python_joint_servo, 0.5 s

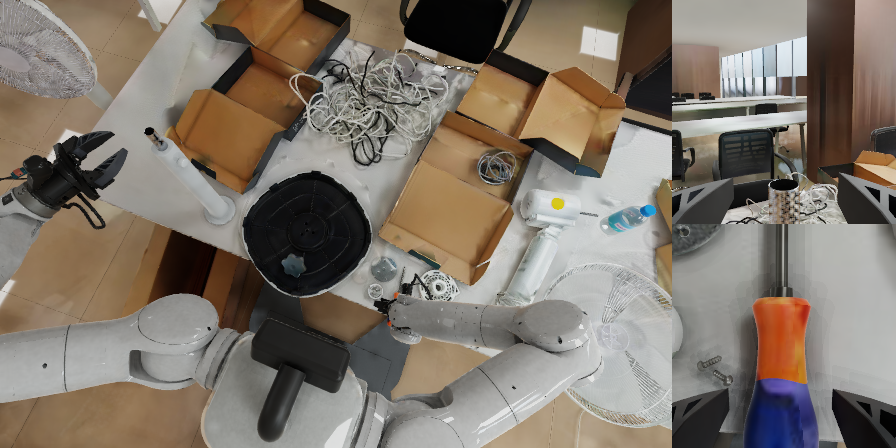R joints 6 -50 -63 -125 139 -10 -43, 241 -174 33, 17 2 -99, 9 -100 0, 51. L joints -134 -42 177 -94 -127 -33 -77, 280 521 505, 89 -46 7, -46 -89 0, 60. Camera 100 -35 1120, 29 12 -95, 37 -93 0
right.servo_j([0.113, -0.874, -1.102, -2.184, 2.418, -0.181, -0.748])
right.gripper.move(0.051)
left.servo_j([-2.345, -0.734, 3.087, -1.639, -2.213, -0.575, -1.338])
left.gripper.move(0.060)

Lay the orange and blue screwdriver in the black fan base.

right.servo_j([0.072, -0.894, -1.095, -2.146, 2.411, -0.195, -0.736])
right.gripper.move(0.046)
